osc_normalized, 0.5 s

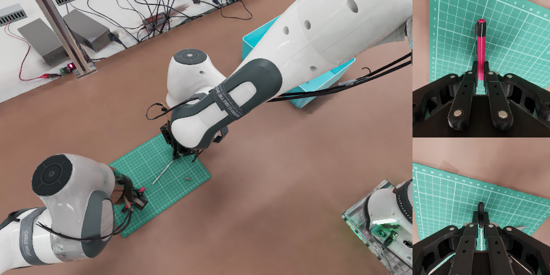R 481 -117 28, -7 24 -97, -95 -31 0, 9. L 438 39 27, 9 -23 -97, 94 35 0, 9. Camera 153 -4 764, 39 -26 -88, -55 -84 0

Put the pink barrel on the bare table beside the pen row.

[0.001, -0.004, -0.001, 0.000, 0.000, 0.000, 1.00, -0.003, 0.004, 0.001, 0.000, 0.000, 0.000, 1.00]
